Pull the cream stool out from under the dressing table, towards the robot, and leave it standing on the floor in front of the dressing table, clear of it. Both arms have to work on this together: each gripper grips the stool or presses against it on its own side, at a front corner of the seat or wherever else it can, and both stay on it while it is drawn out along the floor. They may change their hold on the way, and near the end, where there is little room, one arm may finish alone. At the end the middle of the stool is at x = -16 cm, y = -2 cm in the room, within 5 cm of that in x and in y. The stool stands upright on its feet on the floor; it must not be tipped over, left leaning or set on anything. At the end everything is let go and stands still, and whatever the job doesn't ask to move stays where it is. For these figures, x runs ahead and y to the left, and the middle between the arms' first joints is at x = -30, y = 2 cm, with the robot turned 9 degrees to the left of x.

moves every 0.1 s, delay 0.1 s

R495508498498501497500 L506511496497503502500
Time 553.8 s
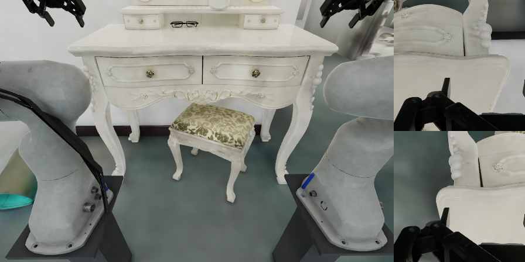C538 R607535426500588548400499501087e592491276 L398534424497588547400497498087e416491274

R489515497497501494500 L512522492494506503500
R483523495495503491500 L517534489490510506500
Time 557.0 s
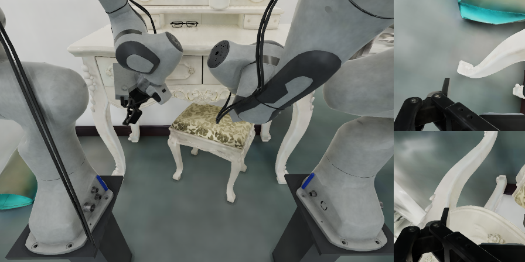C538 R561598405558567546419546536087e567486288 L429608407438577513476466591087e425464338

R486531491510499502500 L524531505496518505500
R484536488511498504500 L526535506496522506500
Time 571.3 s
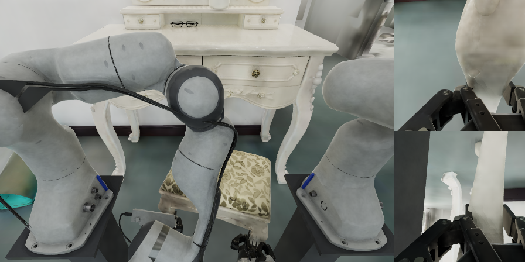C538 R551686335537547580409503541039e575547258 L472690359513549586599500485038e495551346

R503506497505501500490 L495502493
R503506497505501500490e519522497 L495502492
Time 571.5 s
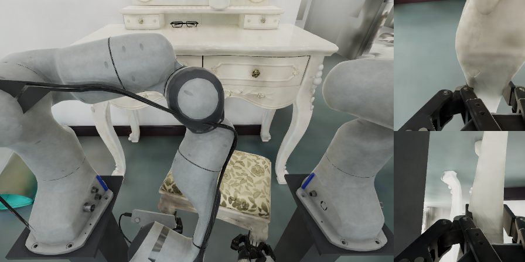C538 R551686335537547580409503541039e575548258 L472690359514548587599500484038e495551345

R503506497505501500490e519521497 L495502492
R503506497505501501490 L495502492
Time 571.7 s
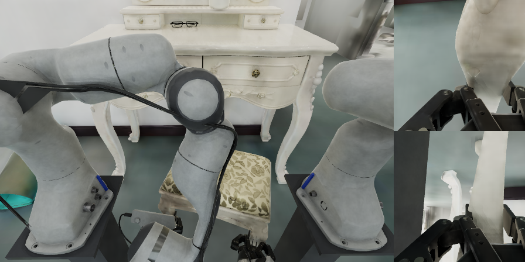C538 R551686335537546580409503541039e576548258 L472690359514547587599500484038e495551345

R503506497504501501490 L495502492
R503506497504501501490 L495502492
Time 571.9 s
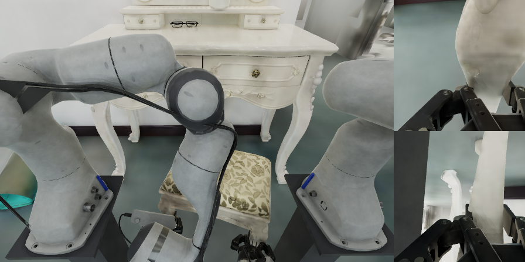C538 R551686335537546581409503540039e576549258 L472690359514547587599500484038e495551345

R503506497504501501490 L495502492
R503506497504501501490 L495502492
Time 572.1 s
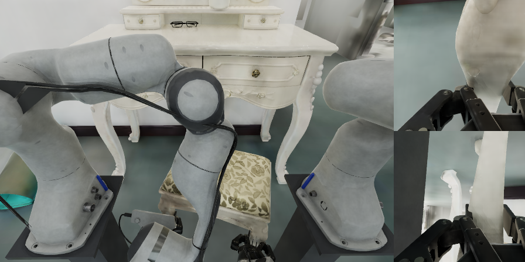C538 R551686335537546581409502540039e577549258 L472690359514547587599500484038e495551345

R503506497504501501490 L495502492
R503506497504501501490 L495502492
R503506497504501501490 L495502492
R503506497504501501490 L495502492
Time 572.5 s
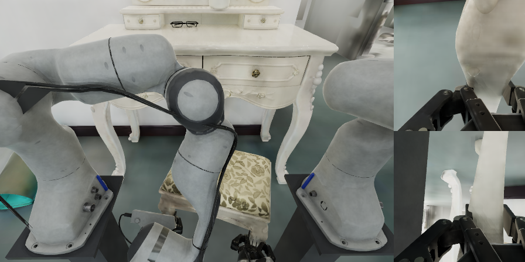C538 R551686335537546581409502541039e577550258 L472690359514547587599500484038e495551345

R503506497503501501490 L495502492
R502506497502501501540 L495502492499498500540
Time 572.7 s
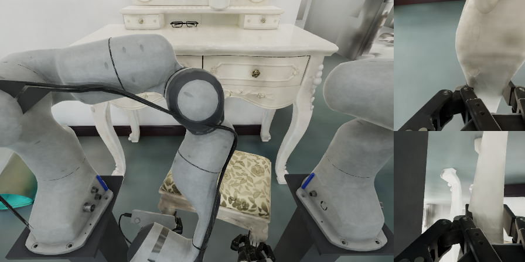C538 R551686335537544582409502540039e579551257 L472690359514547587599500484038e495551345

R502506496501501501540 L495502492499498500540
R502505495501502501540 L494501491499498500540
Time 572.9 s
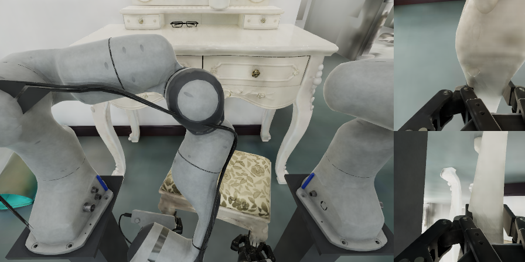C538 R551686335537544582409501541043e580552257 L472690359514547587599500484042e495552345

R498505496501500501540 L496499491500498500540
R492501490501498501531e509505499 L496493486500499500532
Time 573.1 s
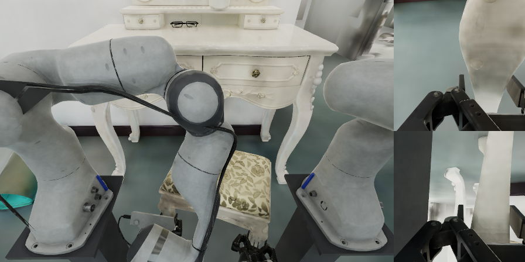C538 R553686335539543581410501543061e580552257 L471691358513548587599500485059e495553345

R487498485500498501522e511503498 L497489481500499500524e502492484
R485498487501497501512 L499488482500500499515e502491483
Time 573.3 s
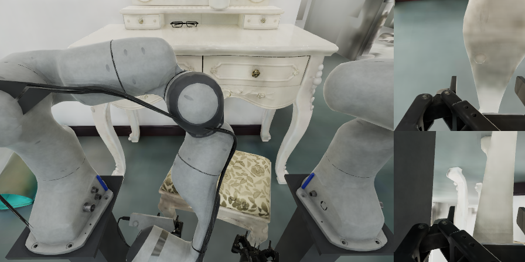C538 R554686333541543581410502544080e580552257 L470691356512548587599501486077e495553344

R482496487501496502500 L500486481501501499506
R482495488500496501500 L501486483
